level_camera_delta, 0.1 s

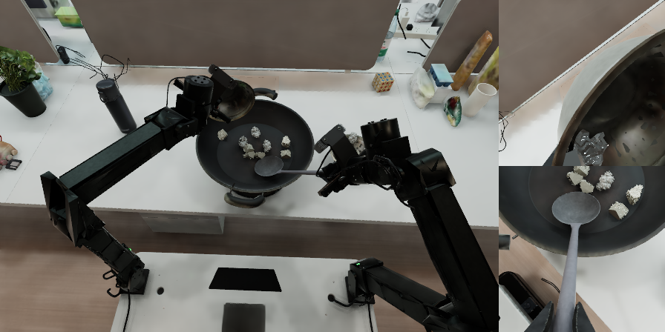R 163 579 372, -46 75 47, 74 3 68, 15. L -122 557 626, 6 38 92, 76 58 -29, 4. Camera 855, -1 83 56, 100 2 0

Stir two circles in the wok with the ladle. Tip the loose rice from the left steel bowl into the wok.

R512502514501508501485 L500500500500500500496
